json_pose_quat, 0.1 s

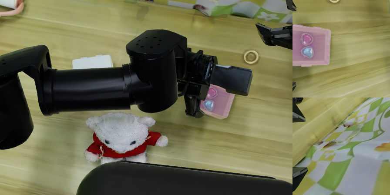R 461 -196 242, 50 56 -66, 74 -67 0, 78. L 316 -100 90, -9 -43 -90, -98 20 1, 106. Camera 157 29 920, 15 2 -99, 12 -99 0
{"right": {"position": [0.461, -0.196, 0.242], "rotation": [0.170, -0.833, -0.370, -0.375], "gripper": 0.078}, "left": {"position": [0.316, -0.100, 0.090], "rotation": [0.177, 0.617, -0.754, 0.140], "gripper": 0.106}}

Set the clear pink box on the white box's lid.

{"right": {"rotation": [0.169, -0.833, -0.371, -0.375]}, "left": {"position": [0.311, -0.106, 0.089], "rotation": [0.176, 0.616, -0.755, 0.140]}}
